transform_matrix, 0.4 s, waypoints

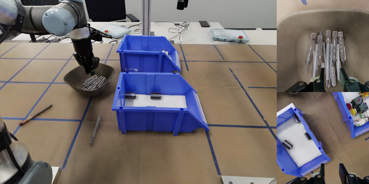R 492 -126 382, 1 0 -100, 86 -50 1, 28. L 534 248 87, 0 0 -100, -46 -89 0, 28. Camera -68 -18 508, 74 5 -67, 5 -100 -2
right matrix: 0.505 0.863 0.007 0.492 0.863 -0.505 0.002 -0.126 0.005 0.005 -1.000 0.382; gripper: 0.028
left matrix: 0.889 -0.457 -0.002 0.534 -0.457 -0.889 0.002 0.248 -0.002 -0.001 -1.000 0.087; gripper: 0.028

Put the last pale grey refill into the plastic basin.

right matrix: 0.506 0.862 0.007 0.492 0.862 -0.506 0.002 -0.126 0.005 0.005 -1.000 0.382
left matrix: 0.889 -0.457 0.000 0.511 -0.457 -0.889 0.002 0.235 -0.001 -0.001 -1.000 0.193
